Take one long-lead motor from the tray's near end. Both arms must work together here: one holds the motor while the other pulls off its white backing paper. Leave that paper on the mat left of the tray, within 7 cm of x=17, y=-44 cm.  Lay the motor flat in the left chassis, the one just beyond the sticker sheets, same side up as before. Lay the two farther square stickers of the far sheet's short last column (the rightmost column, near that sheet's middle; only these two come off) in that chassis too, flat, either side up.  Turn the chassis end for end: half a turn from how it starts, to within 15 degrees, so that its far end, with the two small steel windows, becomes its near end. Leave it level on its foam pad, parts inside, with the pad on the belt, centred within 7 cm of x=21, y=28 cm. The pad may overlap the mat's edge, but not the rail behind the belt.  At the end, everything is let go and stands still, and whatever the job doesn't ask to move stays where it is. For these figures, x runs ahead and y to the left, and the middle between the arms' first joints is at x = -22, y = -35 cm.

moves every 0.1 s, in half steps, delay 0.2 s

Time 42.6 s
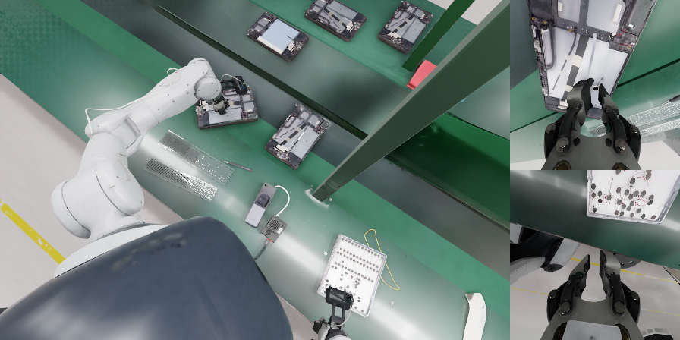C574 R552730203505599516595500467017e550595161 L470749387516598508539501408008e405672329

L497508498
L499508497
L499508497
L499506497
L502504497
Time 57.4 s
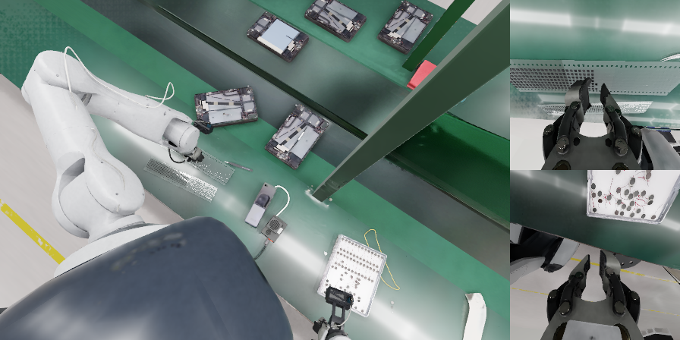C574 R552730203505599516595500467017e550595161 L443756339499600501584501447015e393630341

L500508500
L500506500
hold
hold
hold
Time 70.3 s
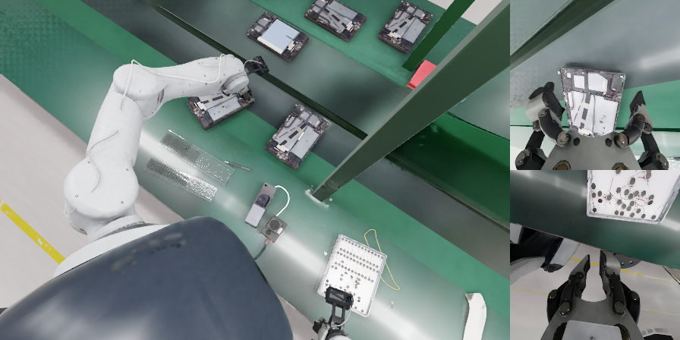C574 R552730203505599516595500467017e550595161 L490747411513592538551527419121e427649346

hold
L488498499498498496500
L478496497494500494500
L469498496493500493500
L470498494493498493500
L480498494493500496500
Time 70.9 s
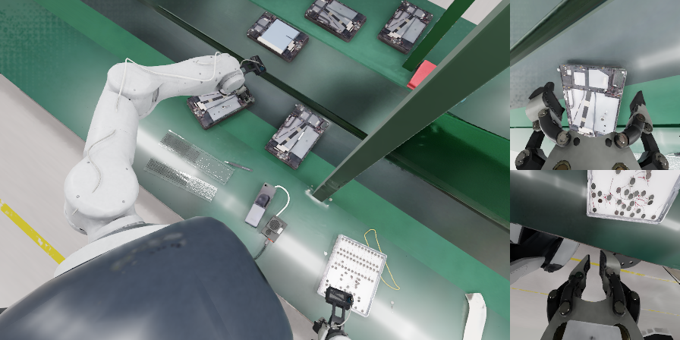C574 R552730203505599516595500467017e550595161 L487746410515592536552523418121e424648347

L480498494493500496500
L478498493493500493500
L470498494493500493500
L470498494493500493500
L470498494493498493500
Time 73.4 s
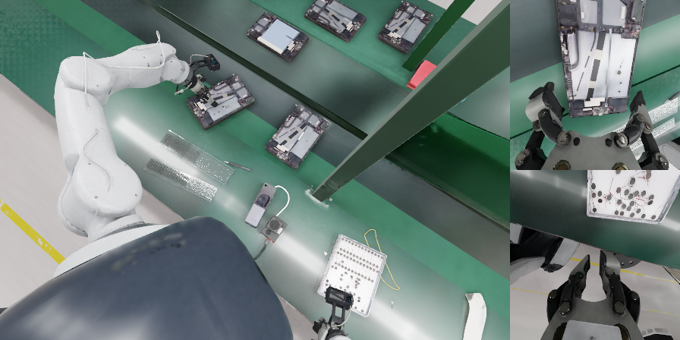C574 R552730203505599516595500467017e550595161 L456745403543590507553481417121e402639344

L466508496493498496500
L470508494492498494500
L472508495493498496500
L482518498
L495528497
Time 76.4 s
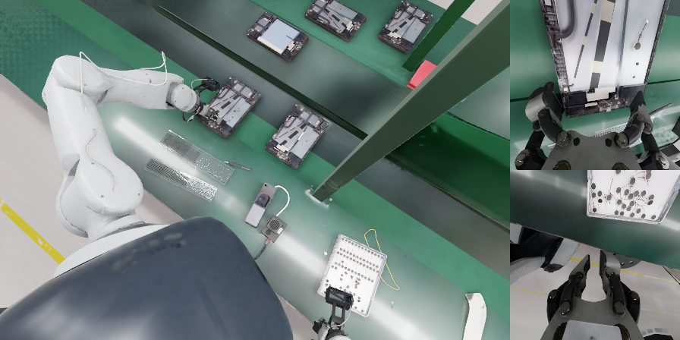C574 R552730203505599516595500467017e550595161 L460756384538592512578475442121e398636343

L528498476498488499500
L530496477499488497500
L527498477498490496500
L527498477498488496500
L529498479499486497500
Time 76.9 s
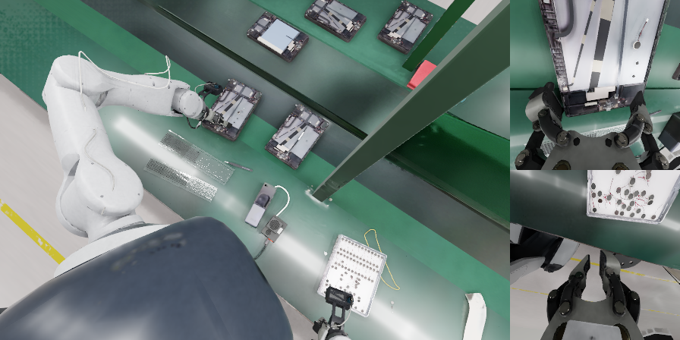C574 R552730203505599516595500467017e550595161 L465755379536592516584475452121e398636343

L530500474498490499500
L528500476498490499500
L530498477499488497500
L530498477499490497500
L517494485498494496500
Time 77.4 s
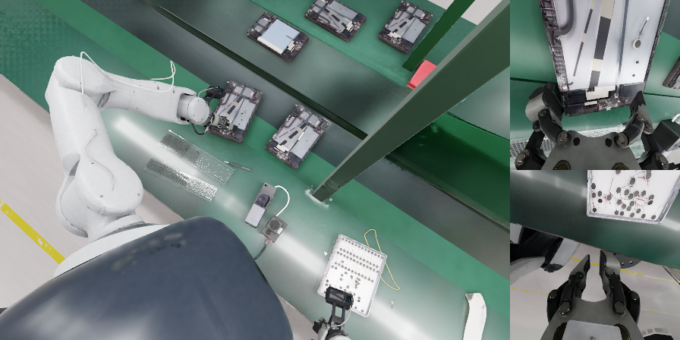C574 R552730203505599516595500467017e550595161 L469756375533592521590476463121e399637343

L503490495
L492454504
L487422505
L497442508
L503480502
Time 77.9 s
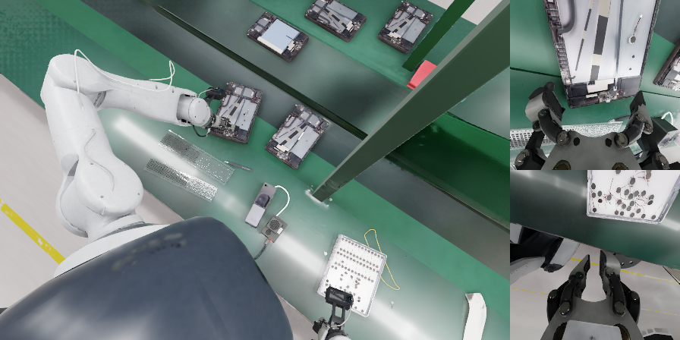C574 R552730203505599516595500467017e550595161 L470750373534592521591474467121e397635342

L502498497
hold
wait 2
L510500510504500505500
L517498518506500509500
L529496522507500507500
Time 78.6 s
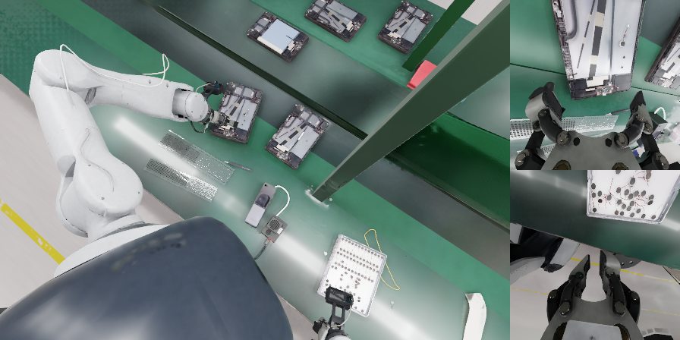C574 R552730203505599516595500467017e550595161 L470745374533592522591475467121e395631342

L521498519506500506500
L522498515506500506500
L521498519508500510500
L527498521509500508500
L529498522509500508500
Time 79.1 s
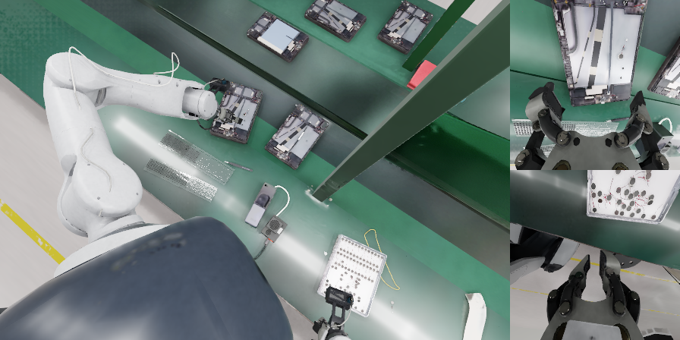C574 R552730203505599516595500467017e550595161 L474745378525593527593485466121e399635343

L526498522508500510500
L524496518506500506500
L524498518506500506500
L521500522509498508500
L527502521509500508500
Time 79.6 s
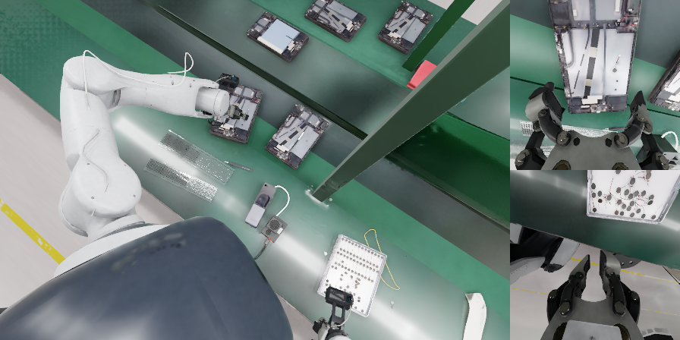C574 R552730203505599516595500467017e550595161 L479744384517593533594495466121e405640345

L524504518508500510500
L523502520508498510500
L520502516506500506500
L521502519507500507500
L519504522508500510500
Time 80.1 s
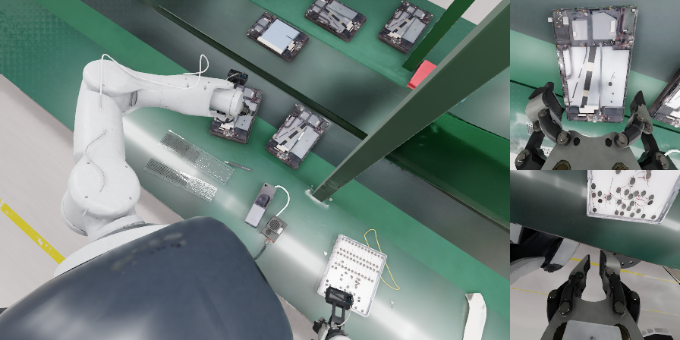C574 R552730203505599516595500467017e550595161 L484745389508591540594506467121e414645346

L525504520508500510500
L521504522508498510500
L523504520508500510500
L519504518506500509500
L520506516506500509500e546500500
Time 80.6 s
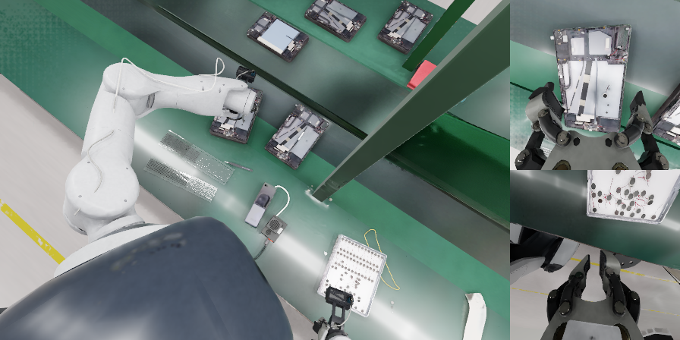C574 R552730203505599516595500467017e550595161 L489745394500589546593516469121e423648346

L520506521508500510500e552500499
L521504522508500510500
L521506522508500510500
L520506521508500510500
L511516512506500506500
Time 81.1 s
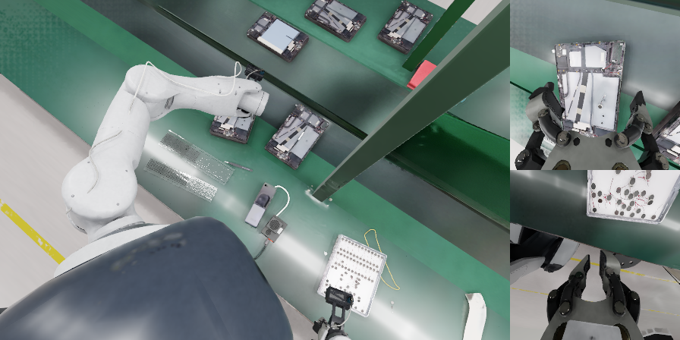C574 R552730203505599516595500467017e550595161 L493747399492586551592526470121e434649346

L504524505
L496532499
L498532499
L498526499
L496522499
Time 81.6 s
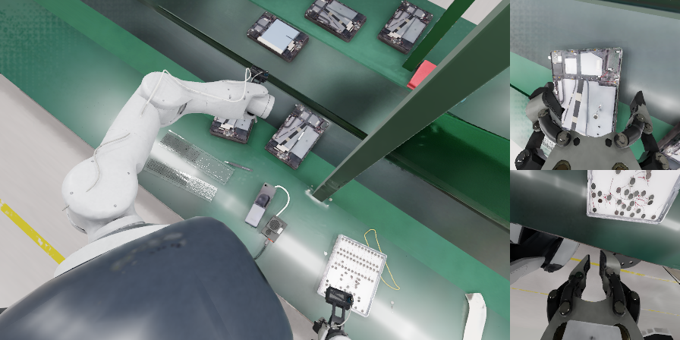C574 R552730203505599516595500467017e550595161 L495752401489584553591530471121e441653344

L490522500
L481514504
L474506506
L481500507
L485502504500494500500
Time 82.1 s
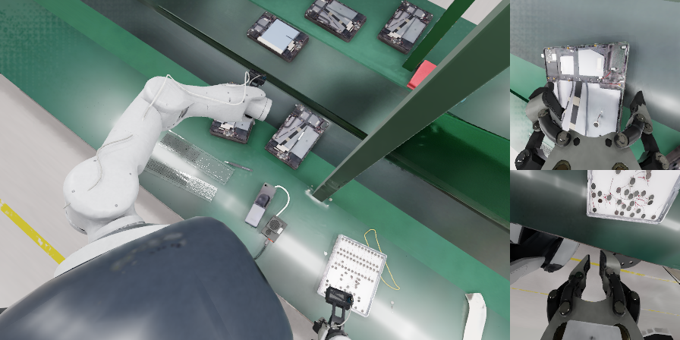C574 R552730203505599516595500467017e550595161 L493756402489584553591530471121e441655343

L482502505500490500500
L473502511500486500500e502494501
L467502516500486500500e501494503
L462498520502488504500
L461500515502484504500
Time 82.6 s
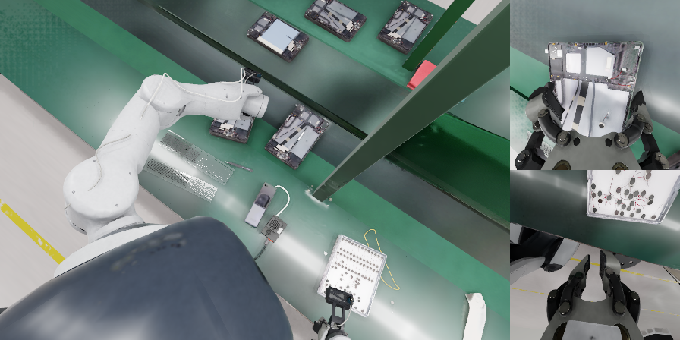C574 R552730203505599516595500467017e550595161 L489756403487585552593528477121e440655343

L461502507501484503500
L465504505501486503500
L463504504501486503500
L462504503501484503500
L460504502501484503500
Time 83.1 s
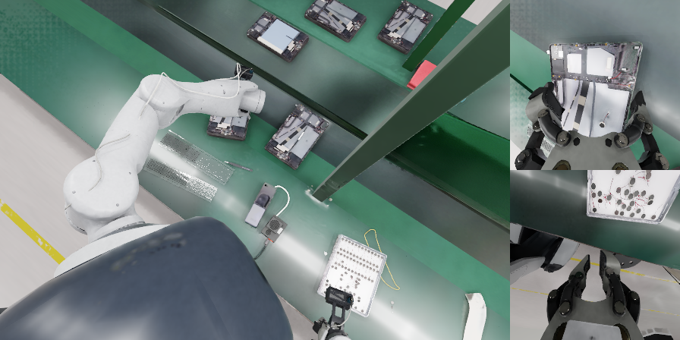C574 R552730203505599516595500467017e550595161 L482756405480584550595530489121e439654344

L456500504501486506500
L453500505501488506500
L457500502502488504500
L461500500501488503500
L461500500499488504500
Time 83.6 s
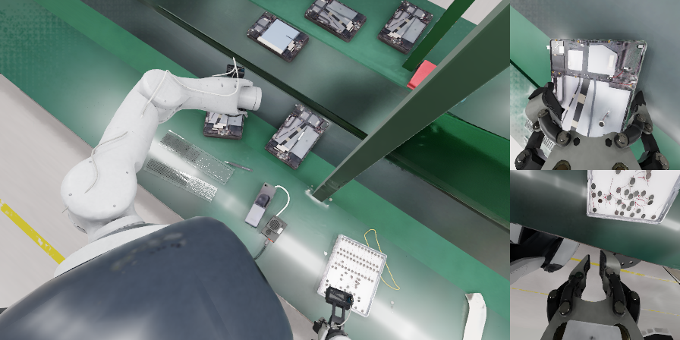C574 R552730203505599516595500467017e550595161 L475756405473584547595530501121e439651345

L463500501499488504500
L464500503502488504500
L462500503502486504500
L464500503501488503500
L466500501501486503500
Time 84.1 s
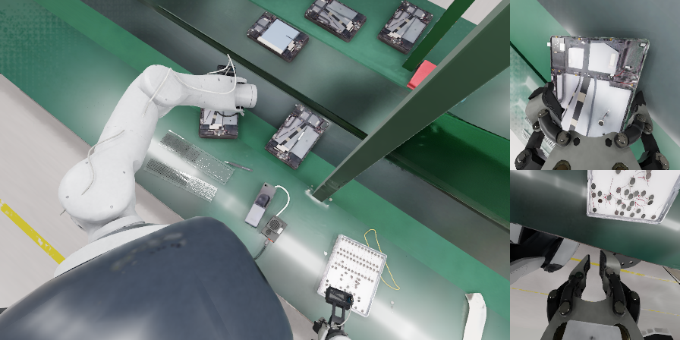C574 R552730203505599516595500467017e550595161 L468756405467584543594531512121e440647346

L464500500501484503500
L466498501499488504500
L467498499501488503500
L468498498501486503500
L468500498501486503500
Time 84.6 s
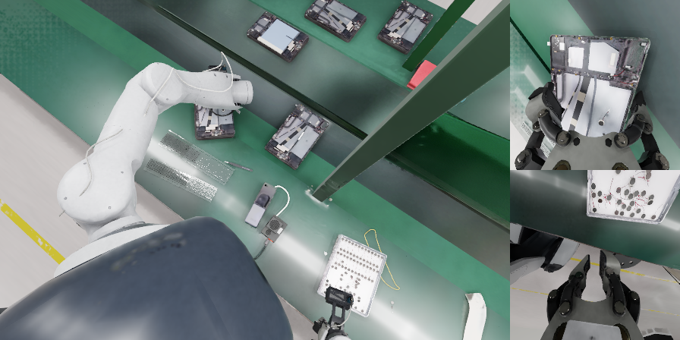C574 R552730203505599516595500467017e550595161 L460756404461584539592532523121e440645346

L480500501501492503500
L495496504
L506492506e526486498
L510454507e517454507
L514416512
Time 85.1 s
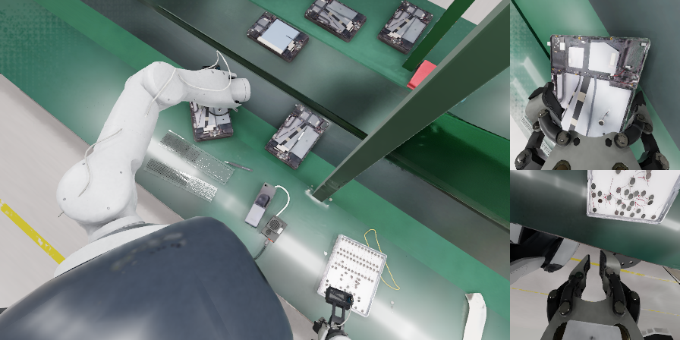C574 R552730203505599516595500467017e550595161 L456756403458584535589533530121e441643347

L512440511
L506480506
hold
hold
hold
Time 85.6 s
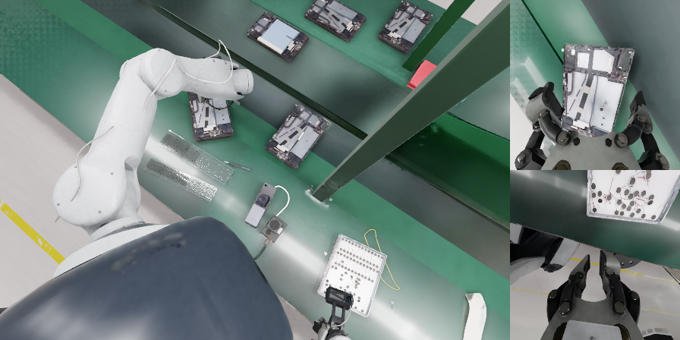C574 R552730203505599516595500467017e550595161 L458745405458583535589533530121e442634348

L502500494499510502500
L503500488497520501500
L508498481496528499500
L510496478494534501500e502458501
L511496476494538501500e508454498
L509492480496538502500
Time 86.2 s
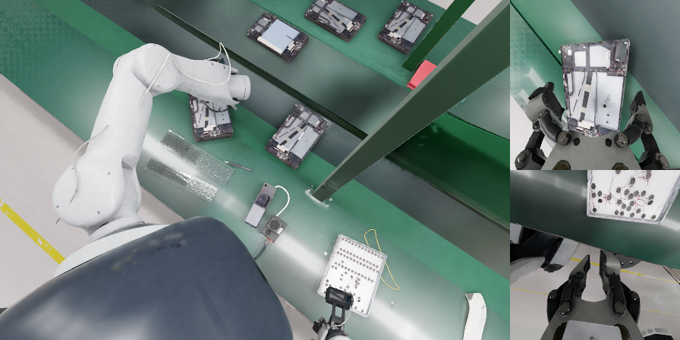C574 R552730203505599516595500467017e550595161 L460745402463584540593533515121e440630348

L508494477494538501500
L510496475494538501500
L508498474494536501500e505470496
L510498475494536501500e508470496
L509496480495538504500
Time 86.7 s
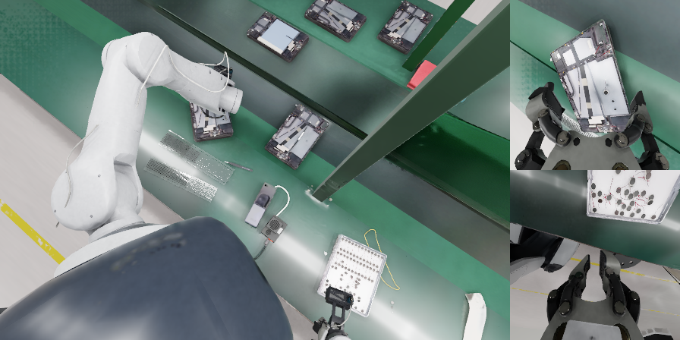C574 R552730203505599516595500467017e550595161 L463745395478586546592534480121e439621348

L511498476493538503500
L510498475494538501500
L508498477494538501500
L508500477494536501500
L510500478496536502500
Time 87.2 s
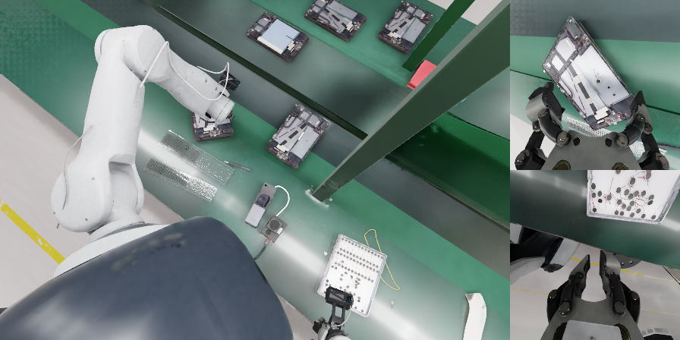C574 R552730203505599516595500467017e550595161 L465745389494589546579533448121e440615347

L511502476496538502500
L511502476494538501500e497490498
L508502477494538501500e496490499
L508502477494536501500
L508504477494536501500
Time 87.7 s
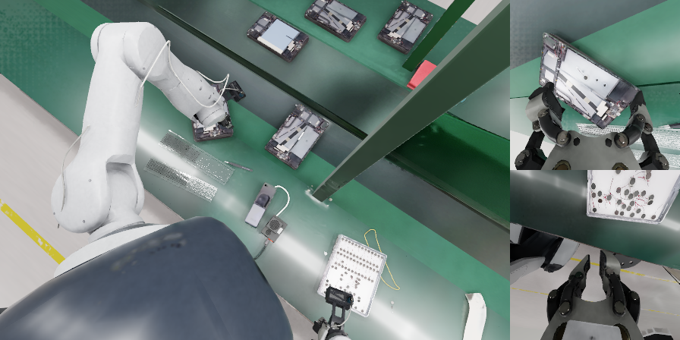C574 R552730203505599516595500467017e550595161 L469745383509591541556530422121e441612347

L510504478494538501500
L508506477496538502500
L510506478496536502500
L505516486497520501500
L498526499
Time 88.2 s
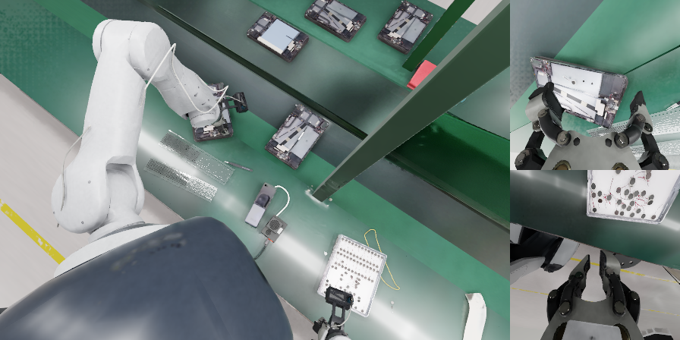C574 R552730203505599516595500467017e550595161 L471747376521593531526526407121e443611346

L499530502
L501530503
L499524502
L499520504
L500520510
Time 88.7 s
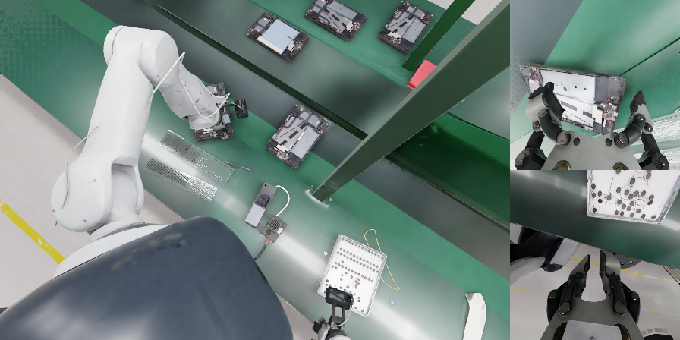C574 R552730203505599516595500467017e550595161 L471753375522593529521525405121e445615346

L499514519
L496506527
L498500521e488504504
L501500520502494501500e488506504
L505500525500486500500
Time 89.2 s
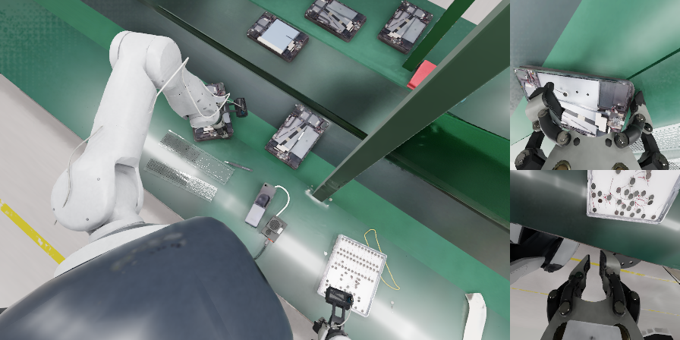C574 R552730203505599516595500467017e550595161 L471756379522593529521524405121e446619347

L509498533501482498500
L510500536503482499500
L508500532503482499500
L508500532503482499500
L506500533504482501500
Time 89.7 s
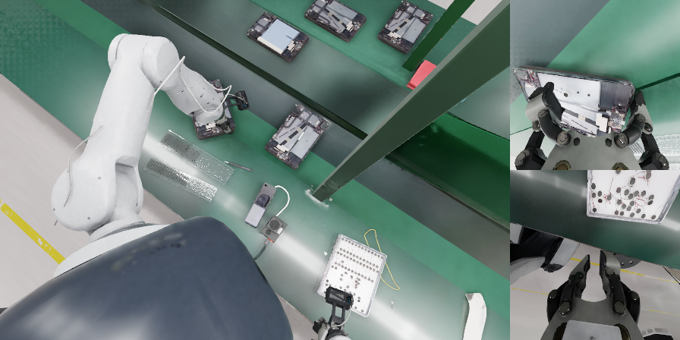C574 R552730203505599516595500467017e550595161 L472756384518593531533524409121e444621347

L505502532504484501500
L502502533502486501500
L498500535502486501500
L498498535504486501500
L495500533503486499500
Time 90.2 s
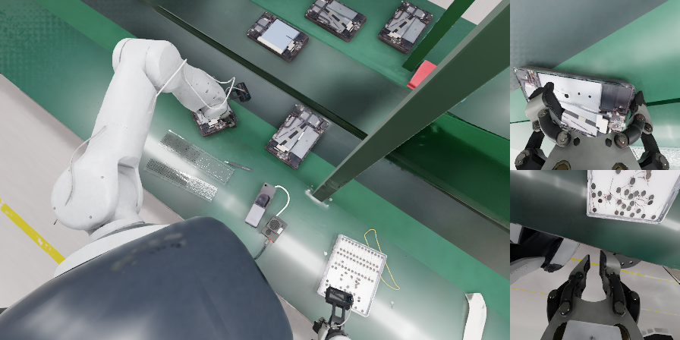C574 R552730203505599516595500467017e550595161 L472757391512593534546525415121e445624347

L493502532503486499500
L490500532503486499500
L489500531504486498500
L488500533504486498500
L487500530504488498500
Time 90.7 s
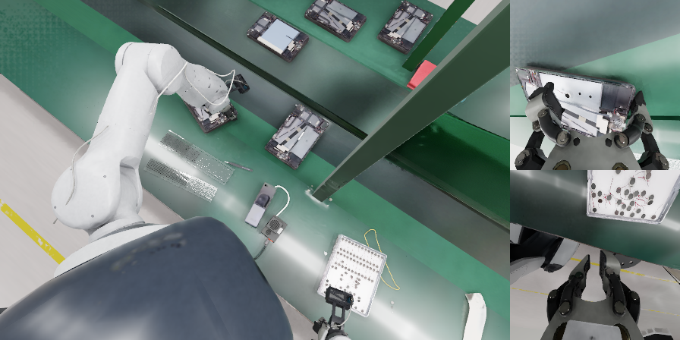C574 R552730203505599516595500467017e550595161 L471757398508592537557526422121e445627348

L487500530504488498500
L484500530506486499500
L484500530506486499500
L485500529504488498500
L483500529504486498500
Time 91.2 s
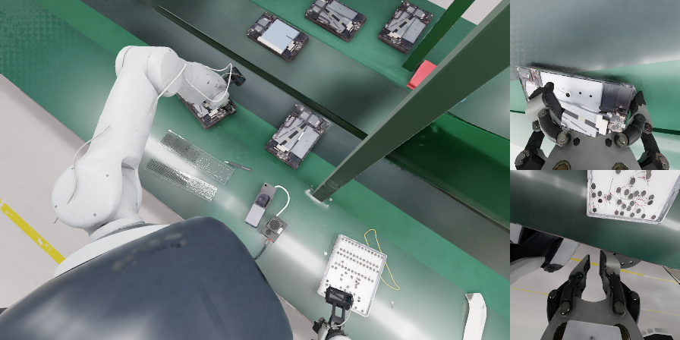C574 R552730203505599516595500467017e550595161 L469757405506591541566527430121e443629348

L484500528503486499500
L482500526504488501500
L481500528506488499500e484516502
L482500526504488498500e484516502
L479500527504488498500
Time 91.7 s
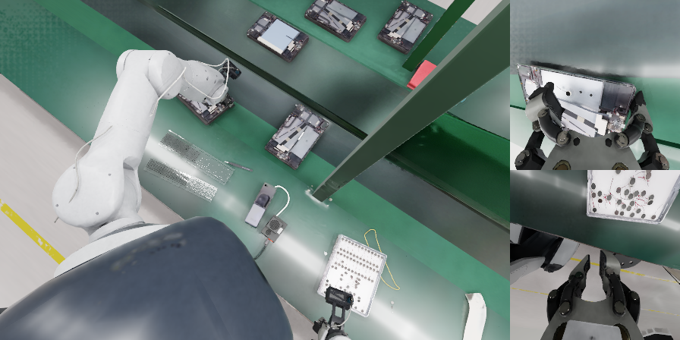C574 R552730203505599516595500467017e550595161 L465757411502590544574528439121e442632348

L478500529504488501500
L478500526504488501500
L478500526504488501500
L479500524503488499500
L478500526504490501500
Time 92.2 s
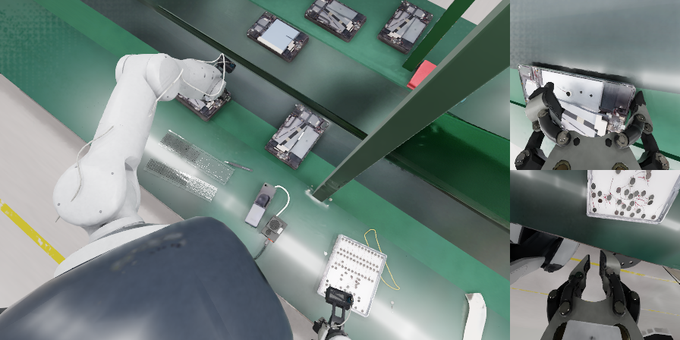C574 R552730203505599516595500467017e550595161 L461757417499588547580529448121e441636348

L478500526506488499500
L476500525504486501500
L475498522504488501500
L477498523504488501500
L475500522504486501500
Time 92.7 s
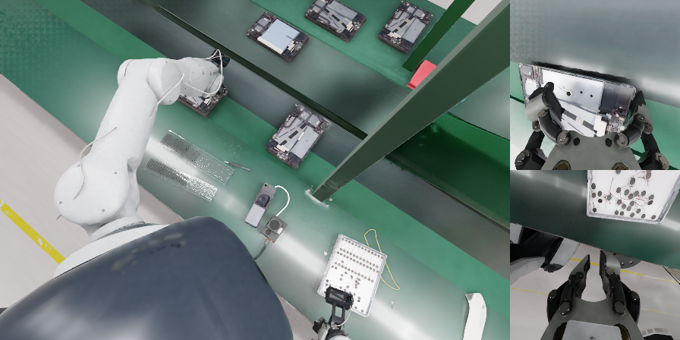C574 R552730203505599516595500467017e550595161 L457757423495587549586529458121e440639348

L475500522504486501500
L485502512503492499500
L495496504
L503492499
L509456497
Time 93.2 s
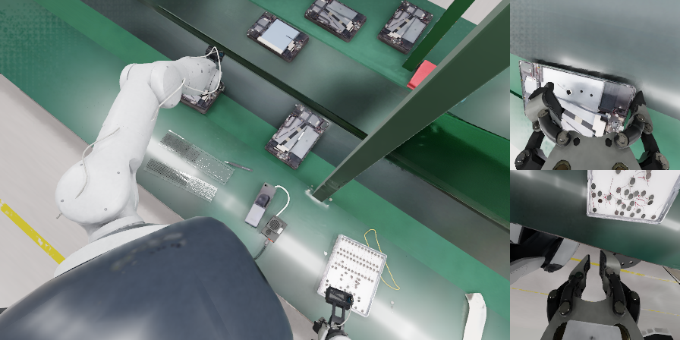C574 R552730203505599516595500467017e550595161 L453757427491586551589530467121e440641347

L514420497
L515440503
L509480501
hold
hold
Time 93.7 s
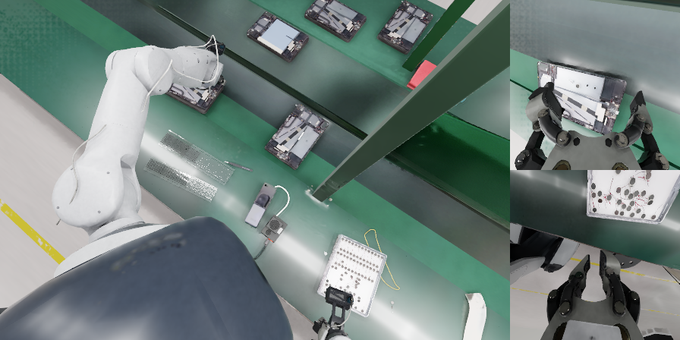C574 R552730203505599516595500467017e550595161 L455746427490585551590530467121e437631349

hold
hold
L499498497499508504500
L497498493498516506500
L497500486496526507500
L496498485494532508500
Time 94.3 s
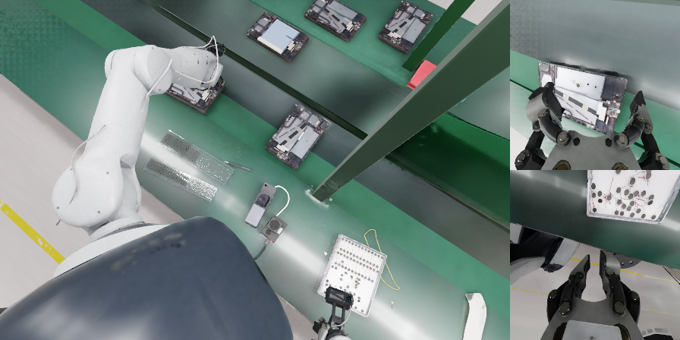C574 R552730203505599516595500467017e550595161 L455746426491585551588531463121e437630349

L494496484493532510500
L494496484493532510500
L494498484495532511500
L494498484495532511500
L497498483493534510500
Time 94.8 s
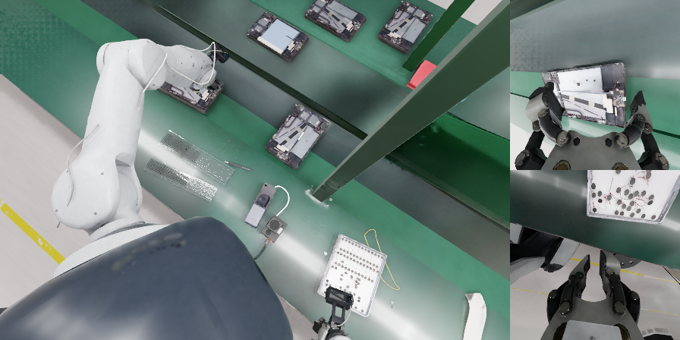C574 R552730203505599516595500467017e550595161 L453746422498588548570535438121e435626349

L498498484494534508500
L496498485496532509500
L497498483495532511500
L498498484493534510500e493492500
L498500484493534510500e493492500
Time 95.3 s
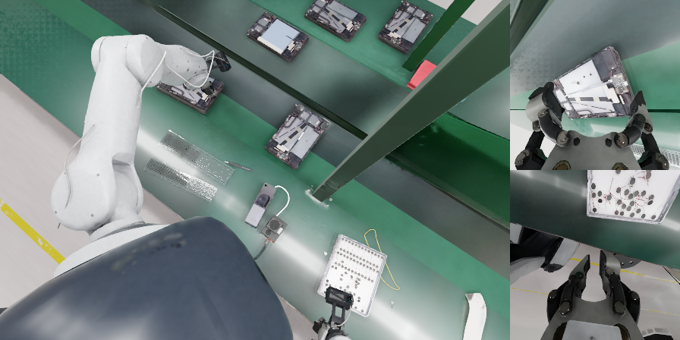C574 R552730203505599516595500467017e550595161 L452746418504590543544537418121e435623349

L496502485494532508500
L497502483496532509500
L496500485495532511500
L497502483493534510500
L496502485495534511500
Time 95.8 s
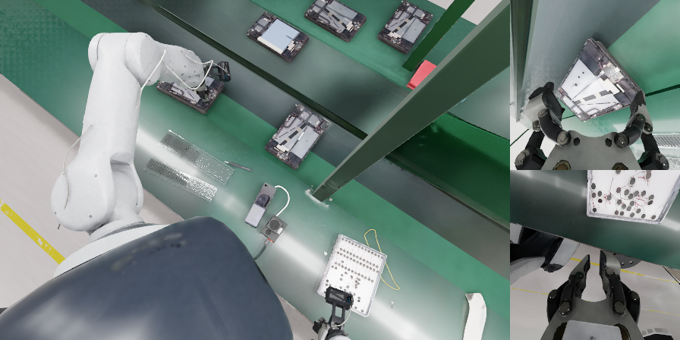C574 R552730203505599516595500467017e550595161 L451746414508593536514535407121e435621349

L496502485495534511500
L498502484493534510500
L496504485495532511500
L495504487496532509500
L494506484495534511500e506502499
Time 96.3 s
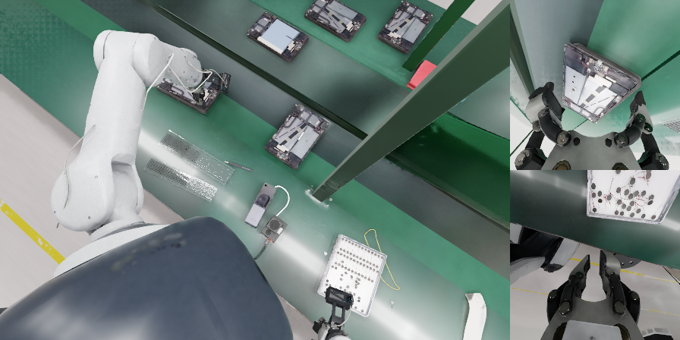C574 R552730203505599516595500467017e550595161 L450747409510595528481529406121e438620348

L492508483495534511500
L497508483494532508500
L496516492496518507500
L497526501499506504500
L502530501
